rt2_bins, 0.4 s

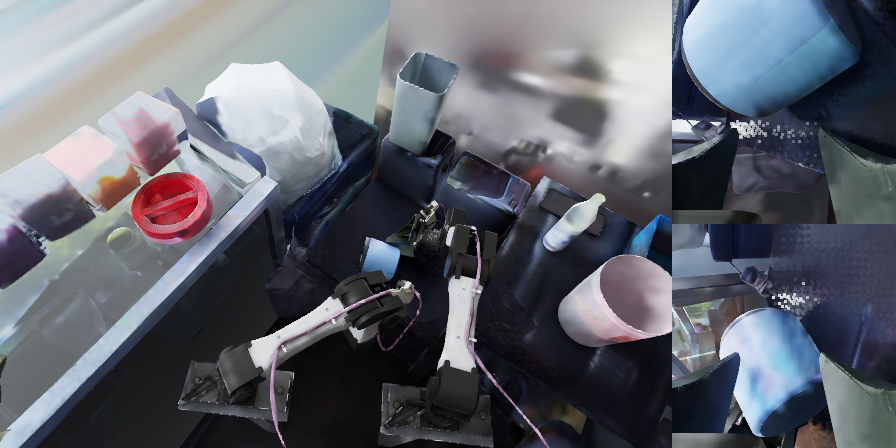R 492 -128 62, 26 90 -35, 0 -36 -93, 72. L 360 -51 42, 94 3 -33, -24 -62 -75, 72. Camera -124 14 1181, 51 3 -86, 11 -99 2

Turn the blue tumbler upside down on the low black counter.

0 110 137 116 132 137 131 42 141 117 132 122 124 126 41
